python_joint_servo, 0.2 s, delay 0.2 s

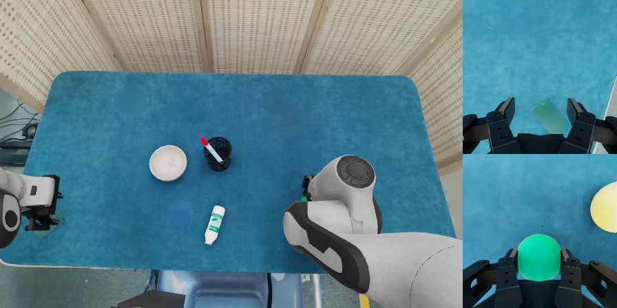R joints -17 6 23 -151 -5 157 35, 424 -196 67, 0 0 -100, -93 -37 0, 42. L joints -4 -9 48 -156 18 148 59, 298 518 119, -2 3 -100, -97 -24 2, 62. Camera 244 6 876, 35 6 -93, 14 -99 -1
right.servo_j([-0.295, 0.111, 0.404, -2.640, -0.095, 2.741, 0.602])
right.gripper.move(0.042)
left.servo_j([-0.072, -0.164, 0.842, -2.715, 0.311, 2.585, 1.034])
left.gripper.move(0.062)

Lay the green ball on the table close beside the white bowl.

right.servo_j([-0.303, 0.096, 0.413, -2.647, -0.087, 2.733, 0.593])
right.gripper.move(0.002)
left.servo_j([-0.055, -0.009, 0.939, -2.669, 0.068, 2.658, 1.027])
